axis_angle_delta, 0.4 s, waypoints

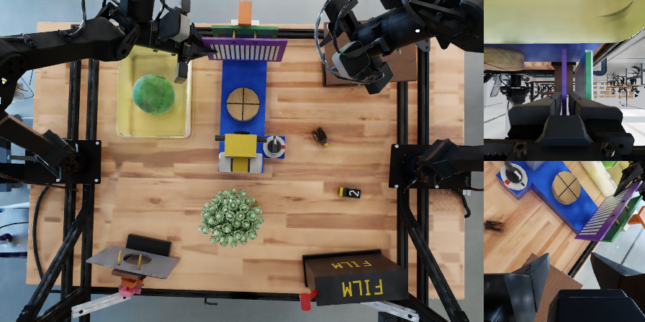R 215 -167 223, 10 44 -89, 70 61 38, 48. L 275 82 111, -2 -89 -45, 100 -2 0, 5. Camera -14 -5 737, 3 2 -100, 2 -100 -2

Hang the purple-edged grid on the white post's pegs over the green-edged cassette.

right position: 0.0 0.0 0.0; rotation: -0.58 0.06 -0.81 0.3; gripper: 4.8
left position: 0.7 0.1 0.1; rotation: -0.43 -0.85 0.31 0.8; gripper: 0.0
